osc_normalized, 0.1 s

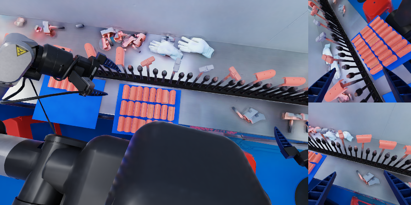R 241 -418 327, 76 30 -58, 38 -92 2, 102. L 271 223 275, 7 -70 -71, -82 37 -44, 102. Camera 122 20 864, 18 4 -98, 23 -97 0

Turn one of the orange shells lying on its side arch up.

[0.000, 0.000, 0.000, 0.000, 0.000, 0.000, -1.00, -0.115, -0.063, -0.041, 0.072, -0.070, -0.243, -1.00]
